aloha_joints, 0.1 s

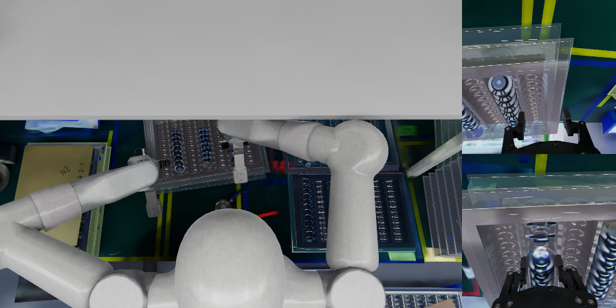R joints 99 4 -128 -73 -6 -29 48, 459 -3 87, 11 1 -99, -16 99 0, 38. L joints -103 63 126 -121 40 -10 -57, 395 255 125, 40 5 -91, -13 99 0, 52. Camera 36 4 1222, 33 0 -94, -1 -100 -1
[-1.795, 1.092, 2.207, -2.112, 0.700, -0.180, -0.993, 0.73, 1.735, 0.072, -2.228, -1.276, -0.113, -0.509, 0.845, 0.54]

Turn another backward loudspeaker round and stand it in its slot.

[-1.795, 1.092, 2.207, -2.112, 0.700, -0.180, -0.993, 0.74, 1.669, 0.058, -2.189, -1.172, -0.097, -0.596, 0.883, 0.34]
